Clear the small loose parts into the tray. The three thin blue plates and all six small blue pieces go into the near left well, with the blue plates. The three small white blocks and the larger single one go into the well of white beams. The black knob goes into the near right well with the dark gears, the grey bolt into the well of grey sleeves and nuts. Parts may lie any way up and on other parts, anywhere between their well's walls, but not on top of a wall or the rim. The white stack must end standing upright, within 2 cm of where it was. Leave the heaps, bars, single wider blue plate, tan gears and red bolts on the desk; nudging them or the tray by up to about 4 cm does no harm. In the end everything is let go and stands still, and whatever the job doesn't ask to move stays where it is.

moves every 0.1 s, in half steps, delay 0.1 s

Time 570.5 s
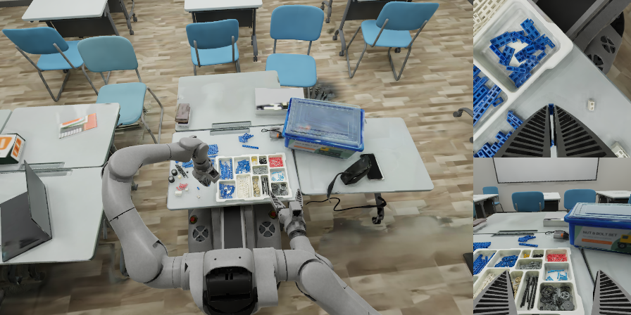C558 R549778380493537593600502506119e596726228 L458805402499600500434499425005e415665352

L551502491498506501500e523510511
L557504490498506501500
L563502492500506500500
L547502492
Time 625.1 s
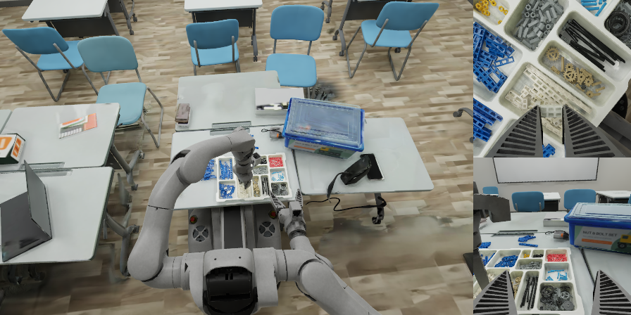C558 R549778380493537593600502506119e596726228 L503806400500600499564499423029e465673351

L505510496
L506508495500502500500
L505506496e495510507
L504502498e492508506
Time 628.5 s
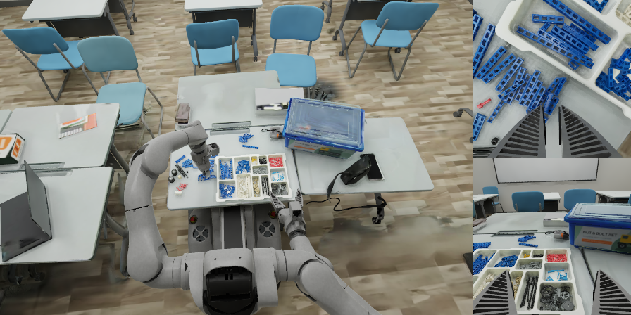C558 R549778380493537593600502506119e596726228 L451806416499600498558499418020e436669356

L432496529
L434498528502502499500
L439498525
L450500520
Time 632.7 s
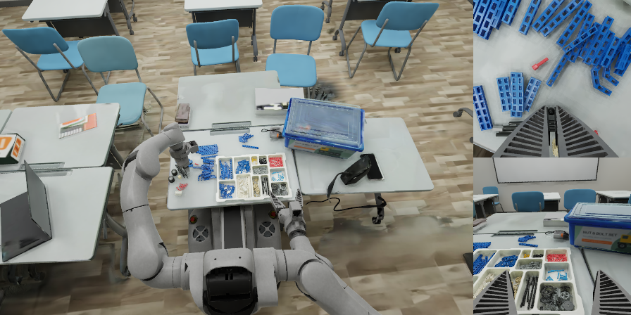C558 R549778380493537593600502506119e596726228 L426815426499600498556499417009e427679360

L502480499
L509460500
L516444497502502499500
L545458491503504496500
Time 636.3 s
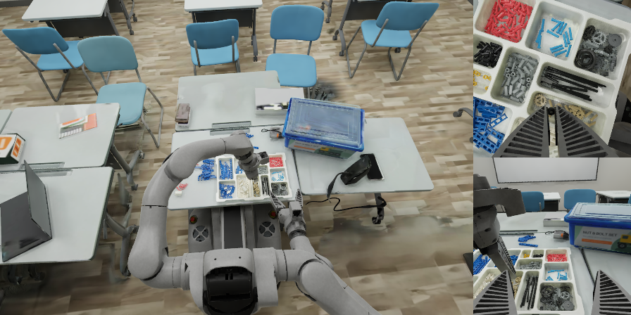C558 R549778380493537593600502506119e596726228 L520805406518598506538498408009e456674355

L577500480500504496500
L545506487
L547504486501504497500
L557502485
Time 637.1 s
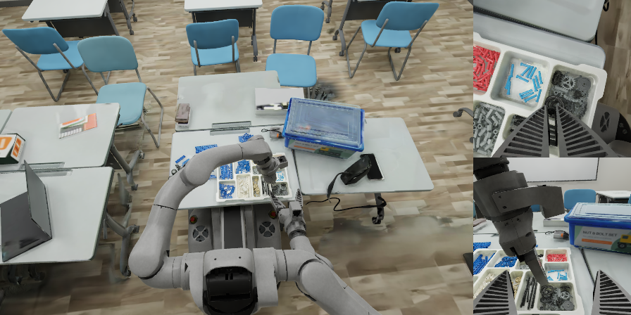C558 R549778380493537593600502506119e596726228 L542804401523597507534498406009e467680352

L527508491500502500500
L525506492
L517506494502502499500e504512500
L513504496e497510504
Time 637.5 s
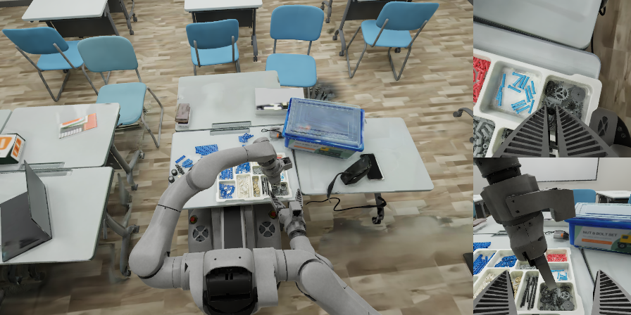C558 R549778380493537593600502506119e596726228 L547805400524597507533498406009e471683350

L506508495
L504510498
L505510497
L505512497
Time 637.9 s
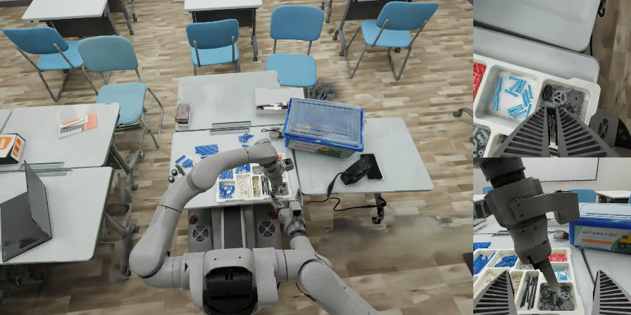C558 R549778380493537593600502506119e596726228 L549807400524597507533499406009e471684351

L504510498
L502506499
Le494506505
hold
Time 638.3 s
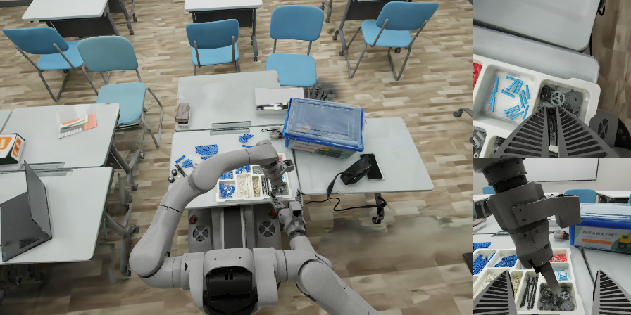C558 R549778380493537593600502506119e596726228 L549808399524597507533499405009e472686350

L499504498
hold
hold
hold
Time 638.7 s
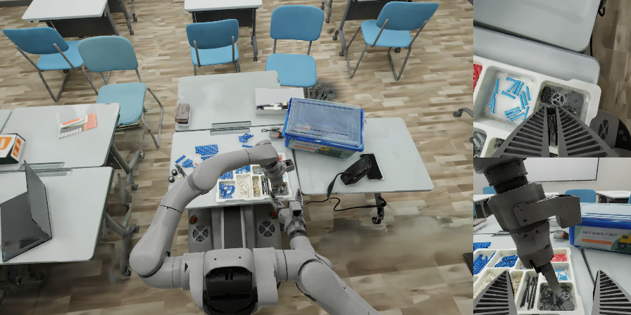C558 R549778380493537593600502506119e596726228 L550808399524597507533499406009e471686351

hold
L498500501499502498514
L498500501499502498509
hold
hold
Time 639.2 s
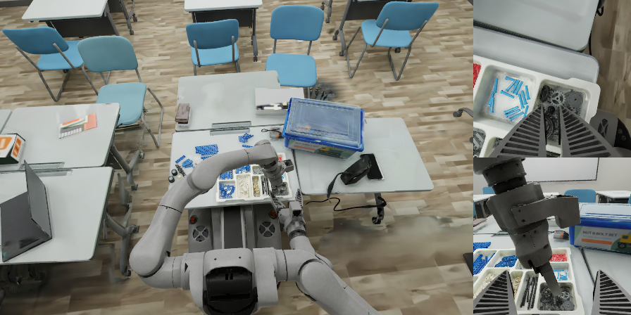C558 R549778380493537593600502506119e596726228 L549808399525597506532498405018e471686351

hold
hold
L492490506
L481482511
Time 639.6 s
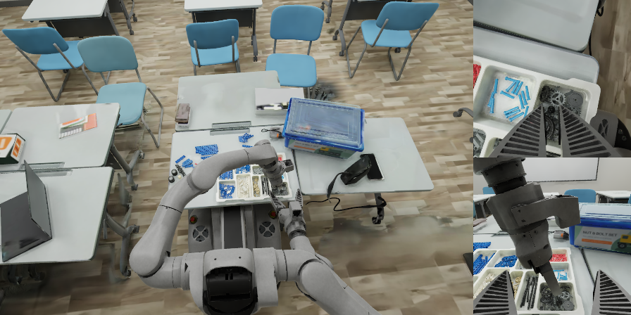C558 R549778380493537593600502506119e596726228 L549808399525597506532498405018e470686351

L458484523502498504500
L443490528
L446496526500498504500
L443498530500496504500
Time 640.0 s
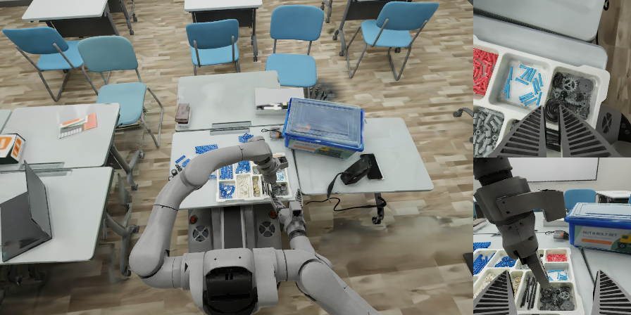C558 R549778380493537593600502506119e596726228 L541806403523597507532499405018e465683354

L440498532500496504500
L431498536503498505500
L458496523
L460496522501498502500
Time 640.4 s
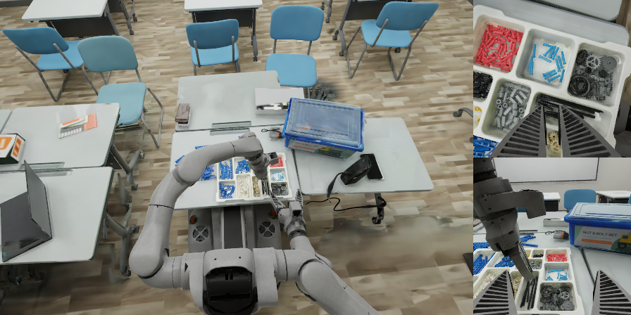C558 R549778380493537593600502506119e596726228 L529806409520598508534501406018e459681356

L444500527500498504500
L431500536501498506500
L460496522
L462496523
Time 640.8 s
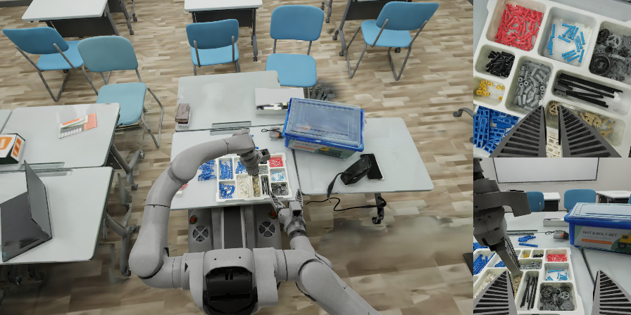C558 R549778380493537593600502506119e596726228 L519806414517598508534502406018e455680357

L447498528501498502500
L433498535503496505500
L460496522
L461498521
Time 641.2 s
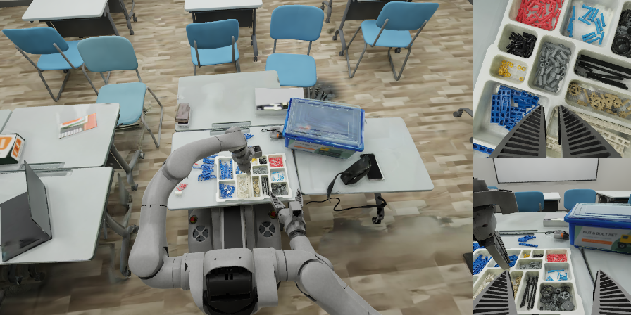C558 R549778380493537593600502506119e596726228 L509806419514599509536504407018e451679358

L446500526500498504500
L433498535501498506500
L460496524
L460496524503498501500
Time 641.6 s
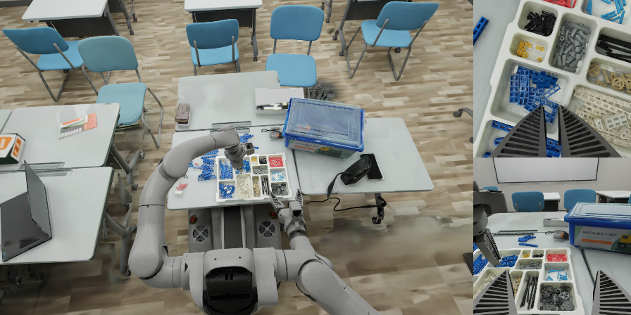C558 R549778380493537593600502506119e596726228 L498806424511599509536505407018e448678358

L447498528501498502500
L433498535500496504500
L461496526
L460496524504498503500
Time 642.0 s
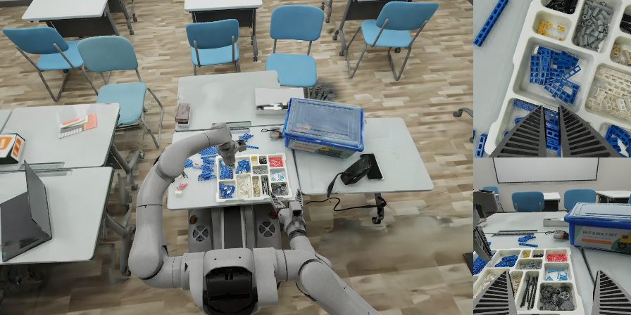C558 R549778380493537593600502506119e596726228 L488806429509599510537506407018e445678359

L445498529
L433498535502498504500
L460496524
L462496523501498502500
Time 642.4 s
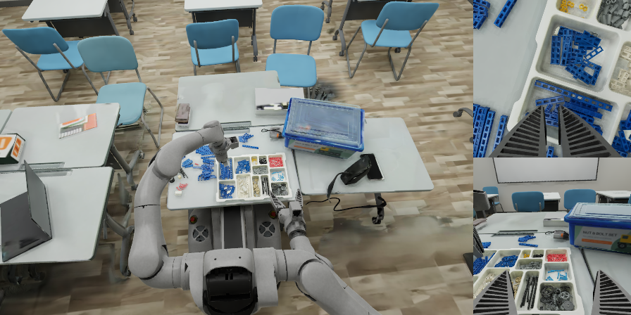C558 R549778380493537593600502506119e596726228 L478806434507599511538508408018e443679359

L451498526500498504500
L446498531
L468502520e491510504
L472504516501498502500
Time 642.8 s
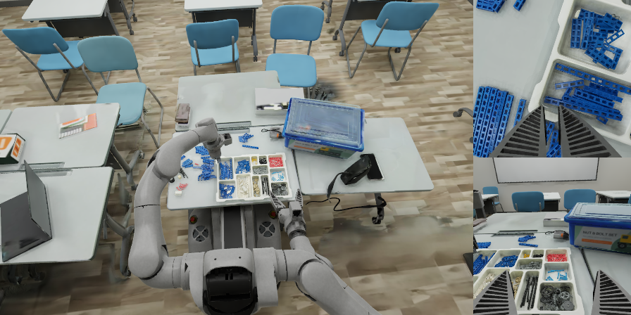C558 R549778380493537593600502506119e596726228 L468806439504599511538509408018e442680360

L475504512
L474502511
L478502511501500502500
L482502509
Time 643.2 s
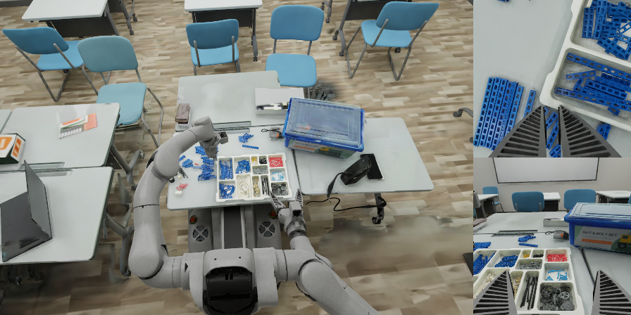C558 R549778380493537593600502506119e596726228 L463806442503599512539510408018e441681360

L489502505
L495502503
L493504504
L491506504
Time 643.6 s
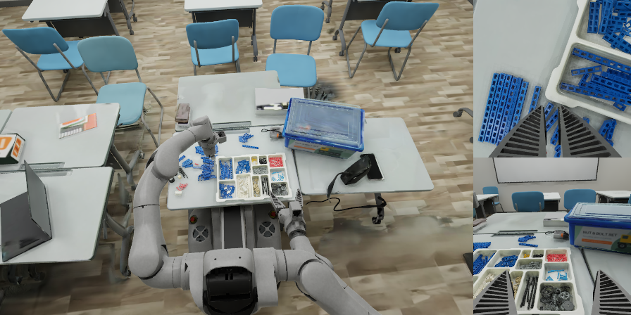C558 R549778380493537593600502506119e596726228 L461806443502599512538510408018e441682360

L491508504
L491508504
L493506504
L496504502
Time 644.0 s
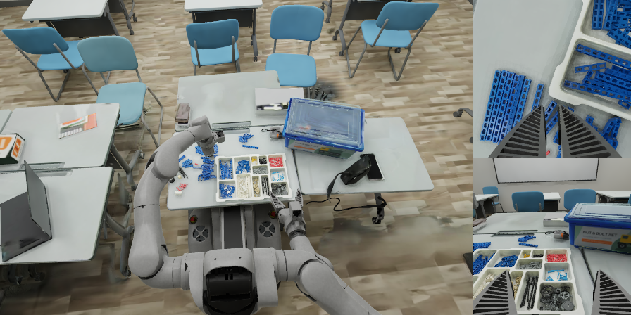C558 R549778380493537593600502506119e596726228 L460807444502599512539510408018e441683361

hold
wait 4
L498510501
L497522499
L504524500
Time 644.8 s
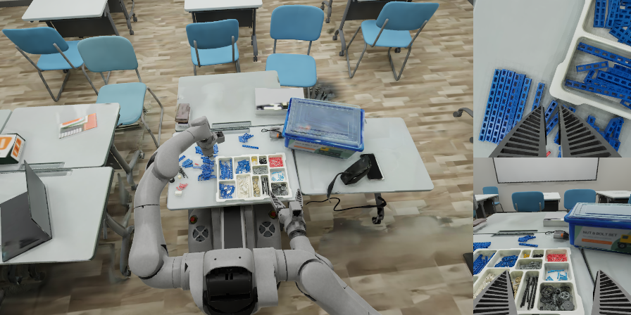C558 R549778380493537593600502506119e596726228 L459808444503599512539510408018e441684361

L511520499
L521512501
L525504501
L522500500
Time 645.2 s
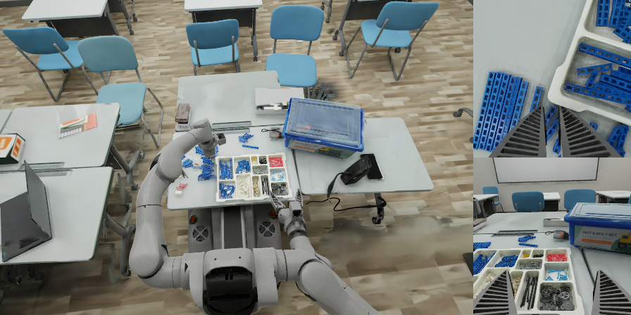C558 R549778380493537593600502506119e596726228 L461812444502599512539511408018e443687361

L519500497
L516500497
L516500497
L514500497
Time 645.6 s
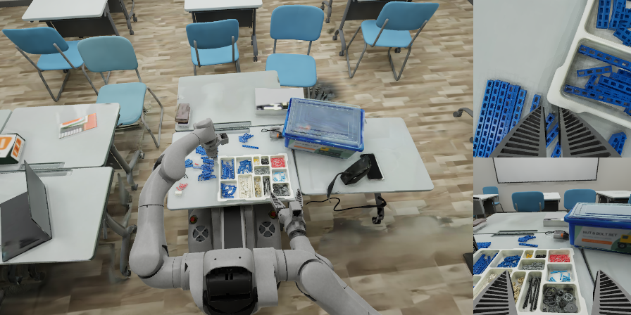C558 R549778380493537593600502506119e596726228 L464812444502599513539511408018e445688361

L513500498
L503502496
L496502495
L496502497
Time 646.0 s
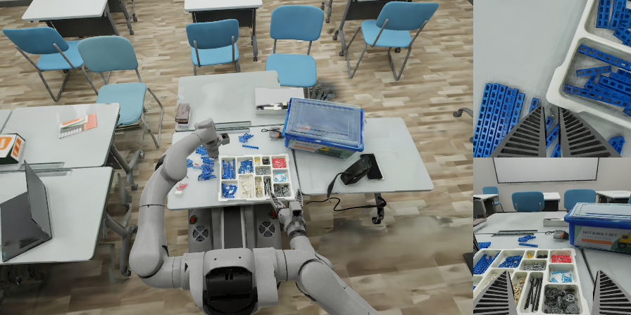C558 R549778380493537593600502506119e596726228 L465812444502599512538510408018e446688361

hold
L503496501
L503496501
L503498501
L503498501
L503498501
L503498501
L503496501
L503498501
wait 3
L504498500
L507500501
L504504500
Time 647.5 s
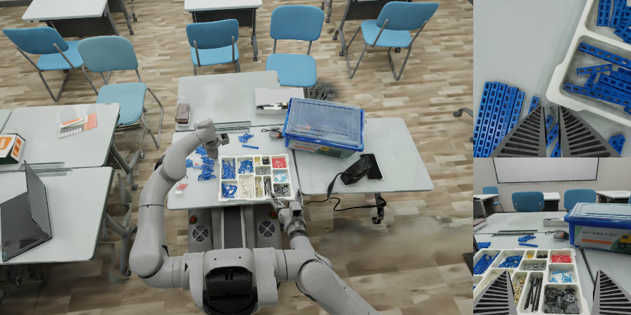C558 R549778380493537593600502506119e596726228 L465812444502599512539511408018e446688361

L503508496
L503508496
L502508499
L502508499
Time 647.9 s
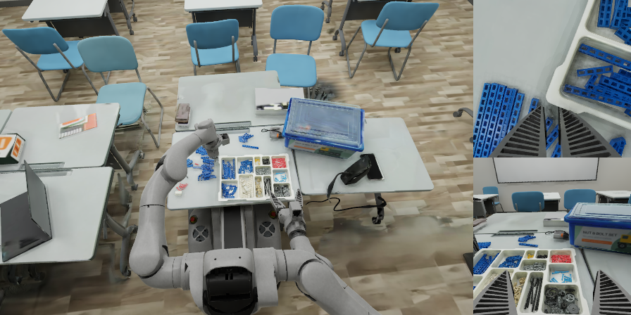C558 R549778380493537593600502506119e596726228 L465813444502599512539510408018e446689361

L501508497
L501508497
L501506497
L502504499
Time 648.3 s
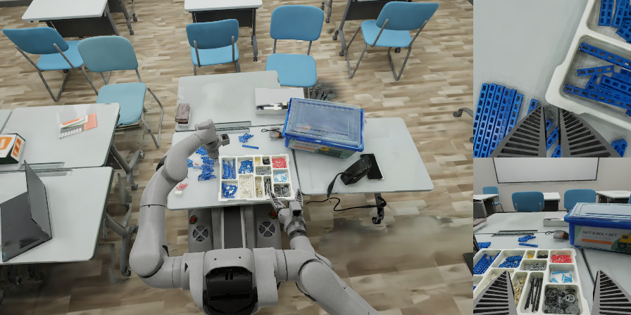C558 R549778380493537593600502506119e596726228 L465814444503599512539510409018e447690361

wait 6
L499502498
L497504499
L497504499
L497504499
L497502499501498502495
L497502499501498502495
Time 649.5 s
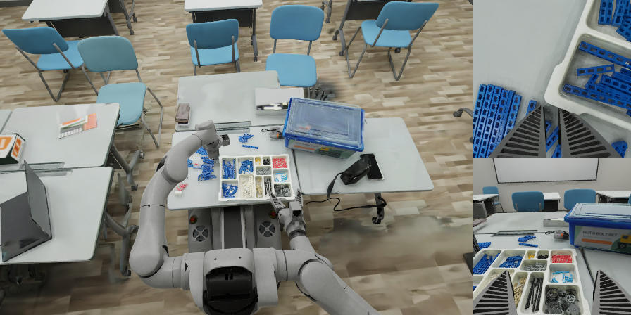C558 R549778380493537593600502506119e596726228 L465815444503599512539510408018e447690361

L496502500501500502495
L495498503500498500495
L495498503500498500495
L496498500500498500495
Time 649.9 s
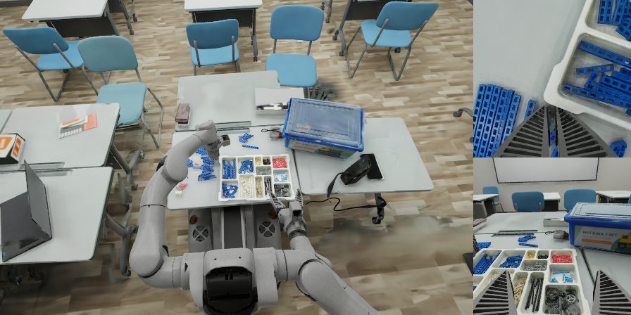C558 R549778380493537593600502506119e596726228 L465814444502599512539510408008e447690361

L497500499500500500495
hold
hold
hold
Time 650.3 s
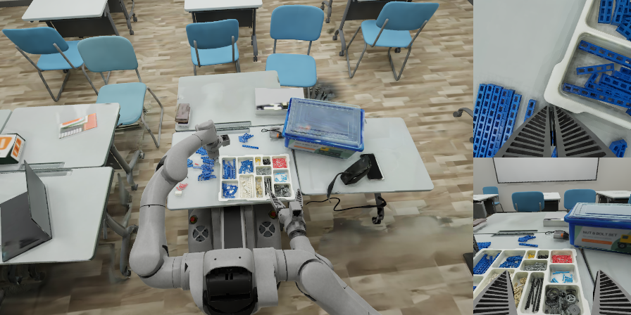C558 R549778380493537593600502506119e596726228 L465814444502599512539510408003e447690361

L498500501500498500509
hold
hold
hold
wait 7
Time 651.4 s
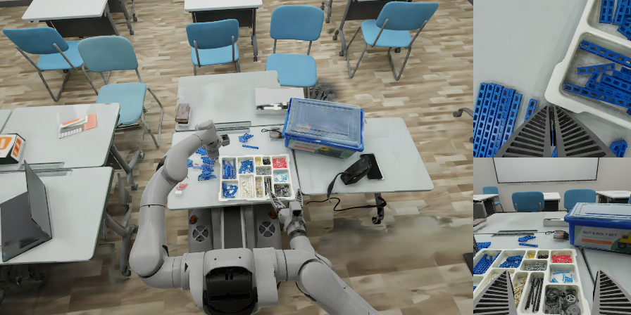C558 R549778380493537593600502506119e596726228 L465814444502599512539510409003e446690361

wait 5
L499486498
L497472499
L495454503
L497446504
L511450499
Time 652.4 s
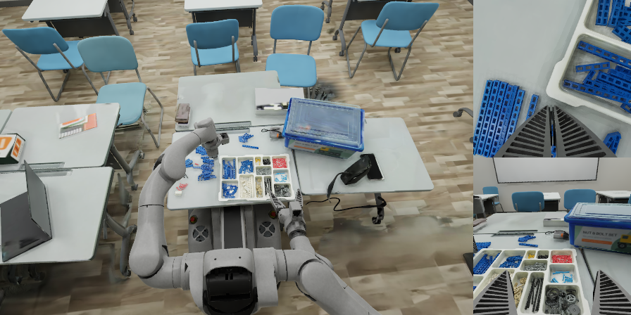C558 R549778380493537593600502506119e596726228 L464809444502599512539510409003e445686361

L524460495500502496500
L549476487501502493500
L565488482501500493500
L550494484
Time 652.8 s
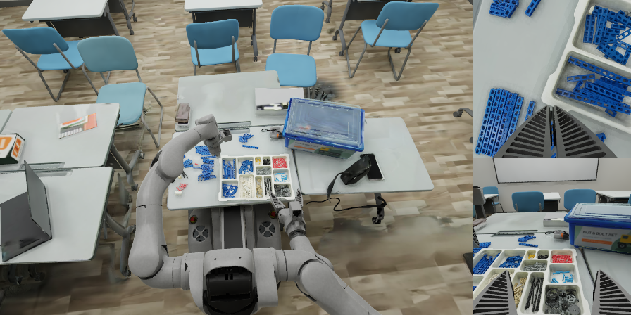C558 R549778380493537593600502506119e596726228 L471803442505599512539509409003e445681360

L550496484501502497500
L565498482502502495500
L571498476501502493500
L569498477502502495500
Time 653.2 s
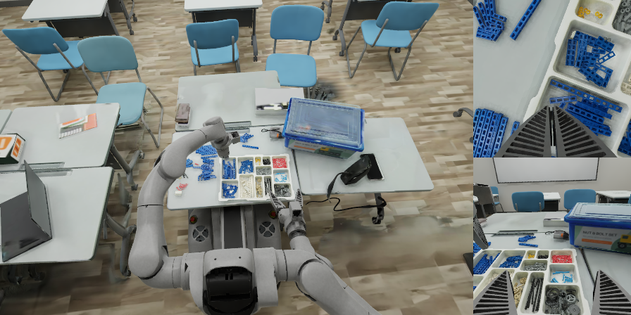C558 R549778380493537593600502506119e596726228 L483803439509599513540509409003e447680359

L571500476500502496500
L570502475499502494500
L571502476501500493500e511508499
L571502476
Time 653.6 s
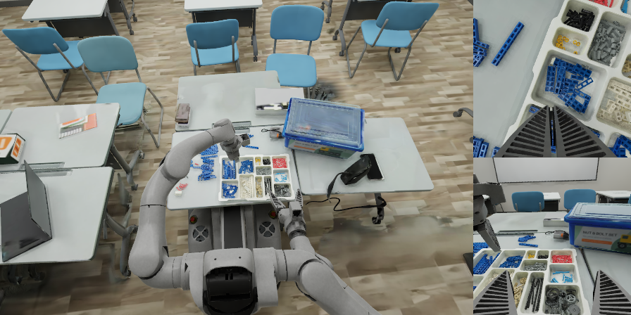C558 R549778380493537593600502506119e596726228 L496802435513598514540508408003e450680358

L569504473500502496500
L571502476501502493500e519510497
L570502475499502494500
L570502475499502494500
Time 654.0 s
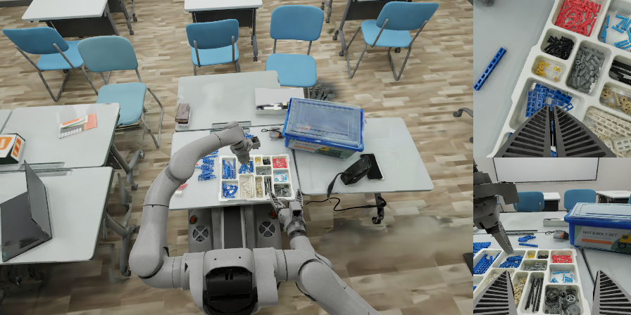C558 R549778380493537593600502506119e596726228 L510802430517598514539507408003e454681358

L571500476501500493500
L563502478
L553504481500502496500
L542502486
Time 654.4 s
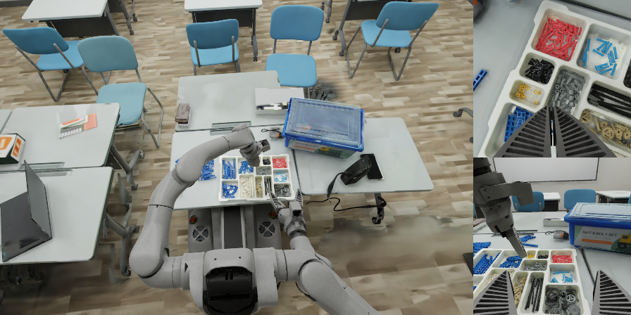C558 R549778380493537593600502506119e596726228 L523803426520597515540506408003e459683356

L530510492
L524516495500500496500
L520520495e495518504
L515516495
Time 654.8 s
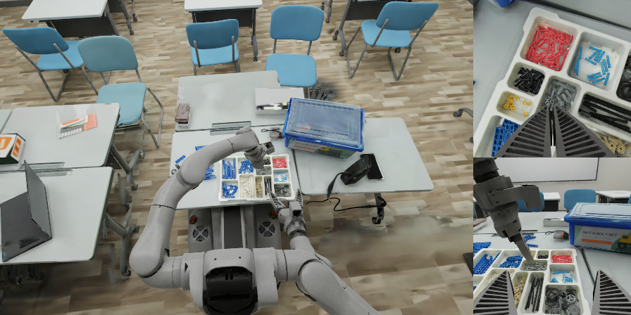C558 R549778380493537593600502506119e596726228 L528805424522596515539505408003e462686356

L505516497
L505508502
L502506504
L502508504e493506504
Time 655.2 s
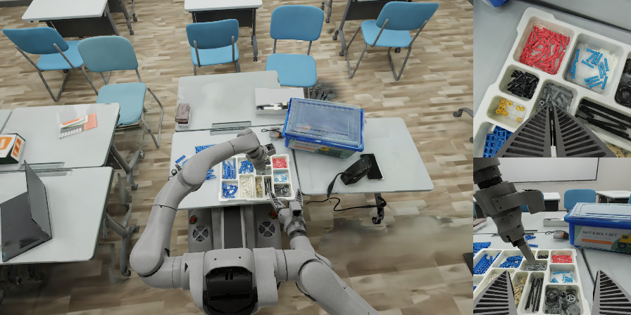C558 R549778380493537593600502506119e596726228 L530807423523596514540504408003e462688356

L500510504
L497514499
L496510502
L498504505
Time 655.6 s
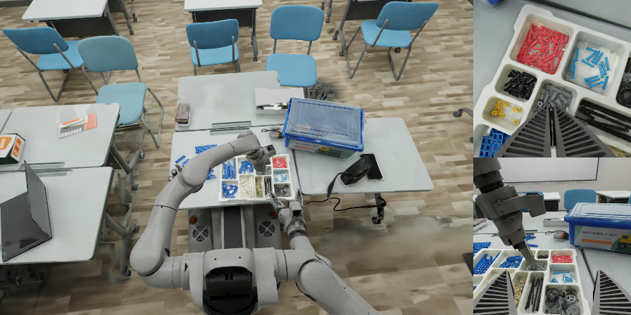C558 R549778380493537593600502506119e596726228 L530809423523596514540504408003e462690356

L499500507
L499498507
L500498504
L500498504
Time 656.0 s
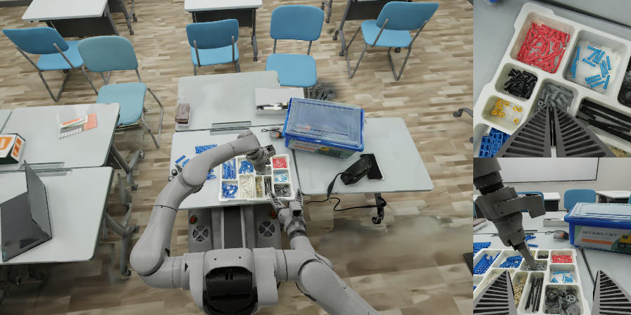C558 R549778380493537593600502506119e596726228 L530810423523596514540504408003e462690356

L500498504
L500498504
L500498504
L500498504
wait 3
L501500502501500497514e489500505
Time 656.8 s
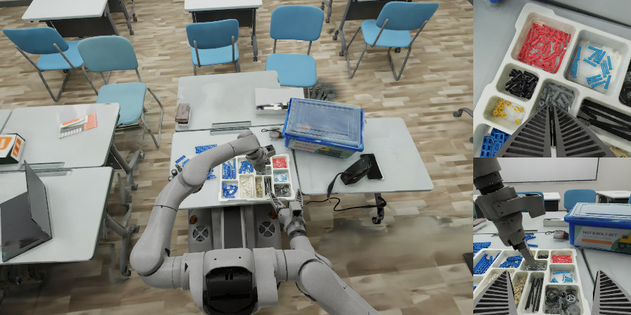C558 R549778380493537593600502506119e596726228 L530810424523596514540504408003e462690356

L500500500501500497510e489500505
L501498497499500498505
hold
hold
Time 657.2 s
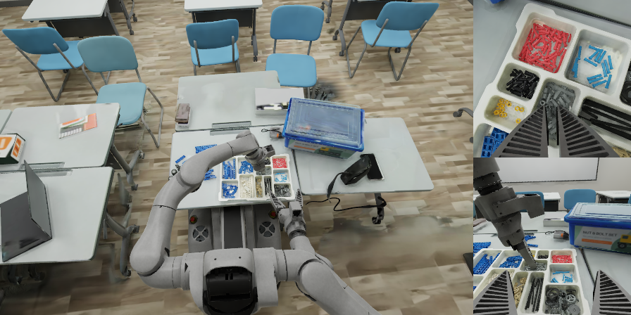C558 R549778380493537593600502506119e596726228 L530810424524596515539504408013e460690357

hold
L502488499
L502474499
L497452499
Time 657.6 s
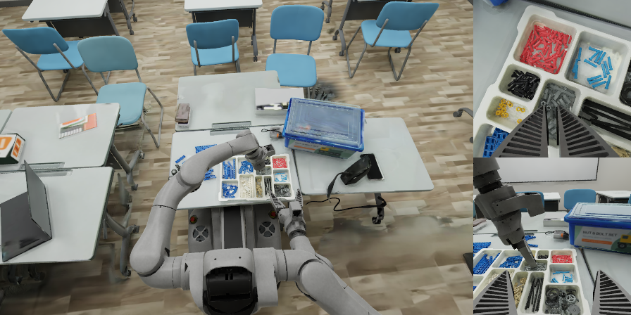C558 R549778380493537593600502506119e596726228 L530808424524596515539505408013e460689357

L491434500
L471428505
L456428506
L451440509500498500527
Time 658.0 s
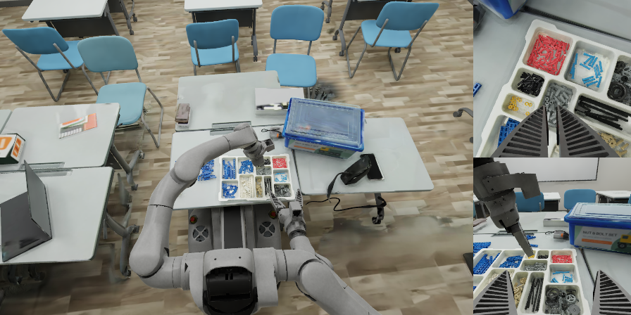C558 R549778380493537593600502506119e596726228 L527796424524596515539504408013e456682357

L455452509500498500527
L469468504500500500515
L480478501
L488488499
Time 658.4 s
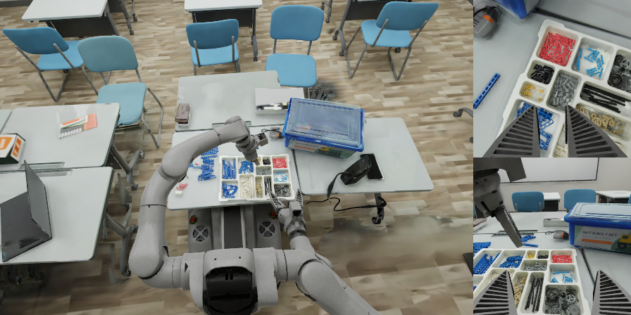C558 R549778380493537593600502506119e596726228 L520788426524596515539505408038e449675357

L496496500e505490496
Le509492496
L504494500
L502496499
